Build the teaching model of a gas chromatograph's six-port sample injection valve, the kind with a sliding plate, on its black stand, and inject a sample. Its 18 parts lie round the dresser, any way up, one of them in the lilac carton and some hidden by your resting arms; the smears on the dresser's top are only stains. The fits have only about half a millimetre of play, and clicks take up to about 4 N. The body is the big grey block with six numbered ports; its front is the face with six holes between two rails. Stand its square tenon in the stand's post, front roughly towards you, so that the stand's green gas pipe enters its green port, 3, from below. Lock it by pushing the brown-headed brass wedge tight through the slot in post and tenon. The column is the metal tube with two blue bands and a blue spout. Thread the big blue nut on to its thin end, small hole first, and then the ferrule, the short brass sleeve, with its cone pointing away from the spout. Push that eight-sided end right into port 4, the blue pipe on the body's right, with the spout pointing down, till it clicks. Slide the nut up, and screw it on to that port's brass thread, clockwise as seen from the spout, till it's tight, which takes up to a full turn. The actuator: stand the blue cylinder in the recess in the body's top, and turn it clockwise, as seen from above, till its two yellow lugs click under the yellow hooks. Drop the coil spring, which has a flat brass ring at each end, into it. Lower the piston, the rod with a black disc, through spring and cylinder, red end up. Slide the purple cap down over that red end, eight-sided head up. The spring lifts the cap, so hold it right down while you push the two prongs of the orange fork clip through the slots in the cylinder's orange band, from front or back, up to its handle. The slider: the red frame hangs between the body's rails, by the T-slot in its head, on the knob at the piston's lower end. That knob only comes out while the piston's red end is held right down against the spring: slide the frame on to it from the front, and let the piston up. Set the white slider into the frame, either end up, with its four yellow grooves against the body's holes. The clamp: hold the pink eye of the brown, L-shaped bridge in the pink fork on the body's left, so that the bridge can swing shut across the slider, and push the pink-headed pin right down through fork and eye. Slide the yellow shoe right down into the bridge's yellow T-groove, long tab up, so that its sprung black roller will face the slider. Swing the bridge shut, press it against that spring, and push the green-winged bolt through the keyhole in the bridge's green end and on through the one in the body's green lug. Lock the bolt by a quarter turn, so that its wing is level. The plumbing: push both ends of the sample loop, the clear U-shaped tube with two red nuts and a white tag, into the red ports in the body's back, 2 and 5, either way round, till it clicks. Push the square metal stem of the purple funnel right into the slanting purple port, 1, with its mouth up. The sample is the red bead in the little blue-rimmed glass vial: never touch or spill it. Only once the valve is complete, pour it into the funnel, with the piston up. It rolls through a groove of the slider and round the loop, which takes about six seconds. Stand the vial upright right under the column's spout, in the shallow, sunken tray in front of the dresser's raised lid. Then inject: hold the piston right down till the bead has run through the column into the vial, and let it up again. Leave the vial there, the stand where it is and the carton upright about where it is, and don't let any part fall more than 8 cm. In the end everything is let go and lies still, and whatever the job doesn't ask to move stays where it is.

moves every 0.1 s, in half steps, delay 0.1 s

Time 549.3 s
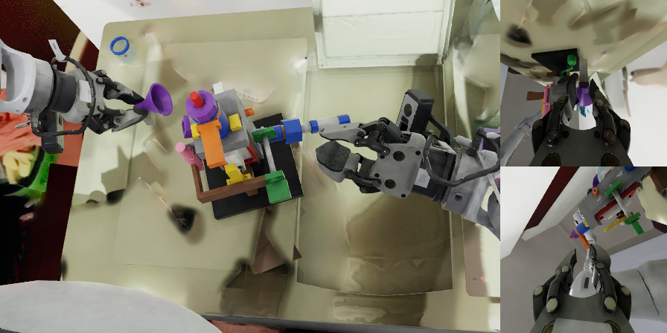C566 R483654313407493537471574440022e568621228 L414680344558581511487495599018e331600279

R442512461479506512500 L508478476504498464490
R440514464477506511500e496506492 L506478475505500466490
R434510472476506512500e492512497 L508478476505500466490
R430512474476504510500 L508478479504498464490
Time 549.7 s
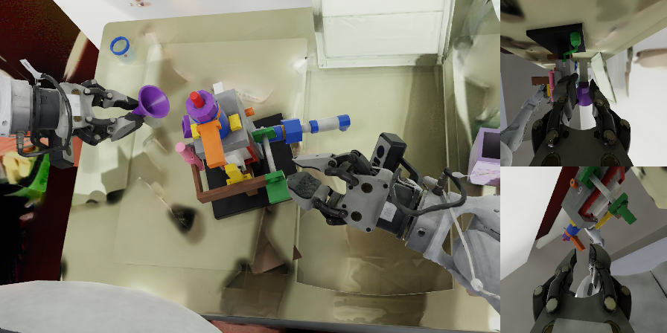C566 R473657307410493543462562431022e568621224 L416674339577562514486495599018e326600271

R429510478477506511500 L506480477504498464490
R429508478476506512500 L504482478503498465490
R428510477476504512500 L505482479503498465490
R428508477479504512500 L505482479506496465490
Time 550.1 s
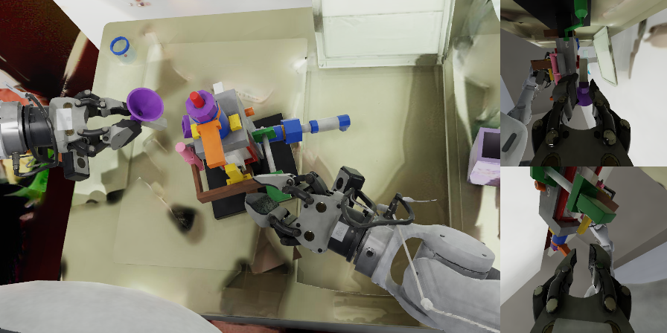C566 R459660303413495549455546424022e564627223 L419668335591538517484495599018e324602267

R429510478477506511500 L508482479506498465490
R429510478476506512500 L509482477503500465490
R434508479479506512500 L507484480502498467490
R441506482483504510500 L506488482503498472490e508532489
